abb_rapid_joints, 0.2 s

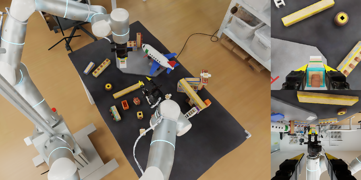R joints -16 -44 26 93 38 41 68, 604 -74 196, 0 100 0, -100 0 0, 45. L joints -25 -45 25 86 32 26 97, 623 194 116, 0 1 -100, -86 51 1, 31. Camera 181 -611 1260, 28 41 -87, 83 -56 0
T_ROB_R: MoveAbsJ [-15.9,-43.6,26.2,93.2,38.4,40.7,68.4], vmax, fine, tool0;
T_ROB_R: g_MoveTo 44.8;
T_ROB_L: MoveAbsJ [-24.7,-44.6,25.0,85.8,31.8,26.5,97.4], vmax, fine, tool0;
T_ROB_L: g_MoveTo 31.1;

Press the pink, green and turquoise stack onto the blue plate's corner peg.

T_ROB_R: g_MoveTo 46.3;
T_ROB_L: MoveAbsJ [-21.1,-43.1,25.8,80.5,31.4,24.0,102.7], vmax, fine, tool0;
T_ROB_L: g_MoveTo 0.5;
